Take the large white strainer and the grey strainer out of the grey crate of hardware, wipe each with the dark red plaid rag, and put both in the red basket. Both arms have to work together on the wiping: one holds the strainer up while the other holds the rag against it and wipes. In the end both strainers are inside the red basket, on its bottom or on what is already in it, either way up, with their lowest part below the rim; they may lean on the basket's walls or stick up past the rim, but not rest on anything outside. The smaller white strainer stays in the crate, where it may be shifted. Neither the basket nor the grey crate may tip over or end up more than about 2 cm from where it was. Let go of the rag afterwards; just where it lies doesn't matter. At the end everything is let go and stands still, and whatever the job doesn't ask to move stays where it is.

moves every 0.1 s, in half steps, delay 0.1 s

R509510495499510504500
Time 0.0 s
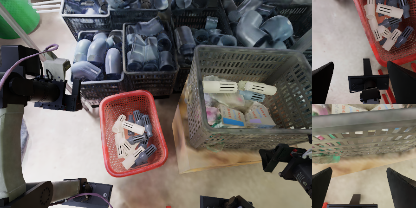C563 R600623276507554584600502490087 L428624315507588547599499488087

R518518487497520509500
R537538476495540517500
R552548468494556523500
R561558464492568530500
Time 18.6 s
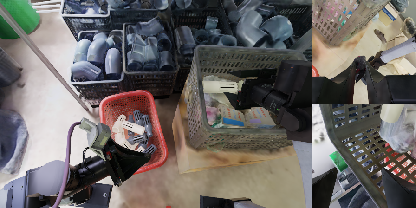C563 R567606330491562578506579438070 L498609269588510547542436436016

R574608569465508497505 L489500465413542463490
R570604558469506497500 L488502463416542465490
R567596552471506496500 L486496460419542464490
R557578542477504497500 L486494462431538470490
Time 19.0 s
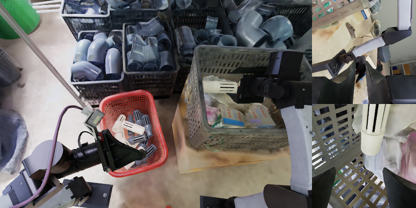C563 R579625341497577564503564423075 L495609271593507535521409463016

R548564535482504499500 L488494463440534477490
R532548525486502500500 L491494467453528483490
R521540521490500502500 L490494475461522486490
R513532516492500501500 L491496481470516491490
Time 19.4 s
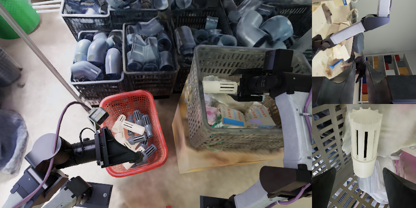C563 R585635347499583555502555417075 L493608269597503523506401487016

R510528515494500501500 L492498487474512492490
R510524513 L492496489481510495490
R510522511494500501500 L493498491485508496490
R509518509 L495498493490506498490
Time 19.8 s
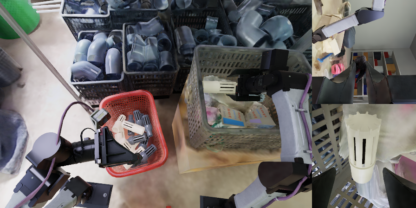C563 R585638348498585553502553415075 L493608268598501518502400497016

R509516507 L497498494491506497490
R509512505 L497498494493504497490
R509510503 L495500497494502499490
R509510505 L495502497
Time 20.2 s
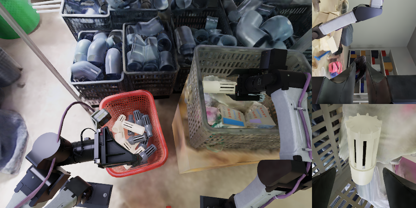C563 R585639349498585552502552415075 L493608268599501517501400499015

R509512503 L495500497
R509512503
R509512503
R509512503
R509512503
R509512503
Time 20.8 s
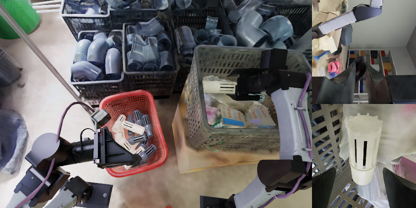C563 R585639349498585552502552415075 L492608267599501517501400500015

R509512503
R509512503
R509512503
R509512503
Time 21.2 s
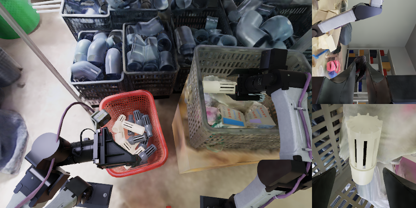C563 R585639349498585552502552415075 L492608267599501516501400501015

R509510503
R506506501
hold
hold
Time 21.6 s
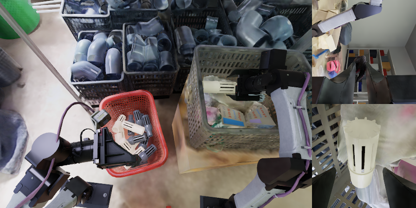C563 R586640349498586551502551414075 L492608267599501516501400501015

hold
R499514508498502500500
R499530516494504499500
R499542522492504499500
R497546523492504499500
R499534518494504499500
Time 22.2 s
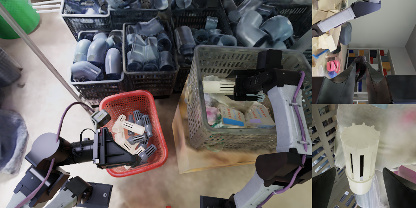C563 R586645351498588548502548412075 L492608267599501516501400501015

R499522518496504499500
R500514516
R500514510
R499510506
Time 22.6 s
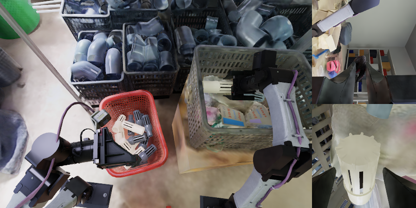C563 R587649353498589545501546411075 L492608267599501516501400501015

R499508506
R499508504
R499508504
R499508504
R499508504
R499508504
R499508504
R499508504
R500508502
R498508500
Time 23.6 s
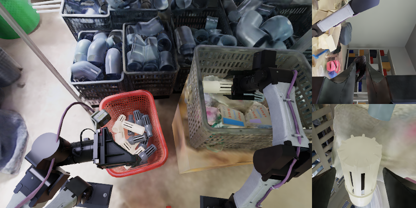C563 R587649354499589546500546411075 L492608267599501516501400501015

R496508501
R496508499
R496506499
R494506499
R494506499
R494506499498500500460
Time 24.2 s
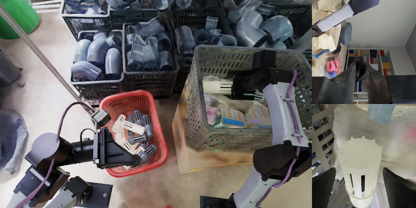C563 R588650354500589546500546411075 L492608267599501516501400501015

R494506499498500500460
R494506499498500500460
R494504499498500500460
R494504499498500500460
